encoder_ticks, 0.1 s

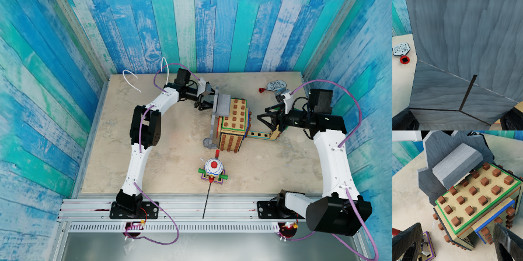R joints -7 67 66 -50 -53 -24, 290 -207 282, 48 74 -46, 70 -65 -31, 60. L joints -21 143 120 -26 69 53, 474 -43 129, -12 -96 -27, -99 14 -8, 70. Camera -152 25 943, 49 2 -87, 0 -100 -2
1963,2806,2803,1482,1442,1775,60,1813,3672,3411,1747,2834,2650,70

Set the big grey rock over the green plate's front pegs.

1963,2806,2803,1482,1442,1775,60,1816,3680,3417,1692,2853,2658,29
